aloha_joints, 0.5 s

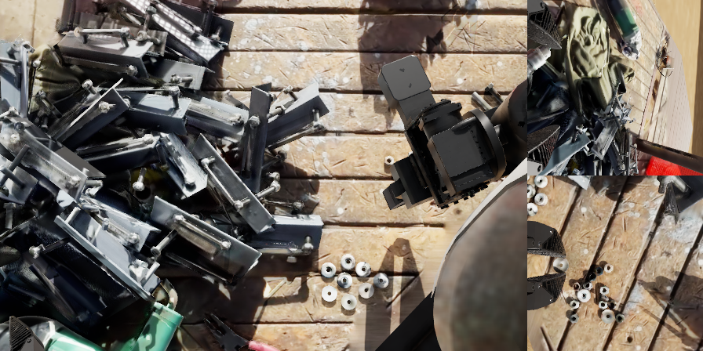R joints -7 -34 72 -115 -102 -5 -81, 134 -57 45, -1 -1 -100, -39 -92 1, 20. L joints 15 10 42 -110 -13 29 -68, 375 445 199, 74 -32 -59, -39 -92 2, 92. Camera 152 207 1018, 14 -14 -98, -70 -71 0
[0.267, 0.168, 0.725, -1.912, -0.235, 0.501, -1.191, 1.00, -0.117, -0.599, 1.252, -2.001, -1.783, -0.096, -1.420, 0.22]

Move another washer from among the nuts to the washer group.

[0.267, 0.168, 0.725, -1.912, -0.235, 0.501, -1.191, 1.00, -0.317, -0.296, 1.373, -1.684, -1.818, 0.169, -1.419, 0.10]
